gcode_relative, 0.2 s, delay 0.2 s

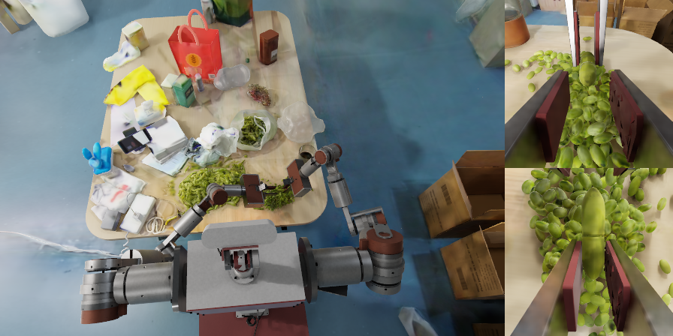R 432 -212 64, -5 42 -91, 99 11 0, 14. L 425 -152 74, 9 -91 -41, -100 -9 0, 25. Camera -122 -26 1369, 46 -2 -89, -8 -100 -2

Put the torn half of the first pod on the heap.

T1 G91 G1 X0.0 Y0.0 Z0.0 A0.0 B0.0 C0.0 S9.3
T2 G91 G1 X0.3 Y-4.3 Z-2.3 A0.0 B0.1 C0.0 S24.7
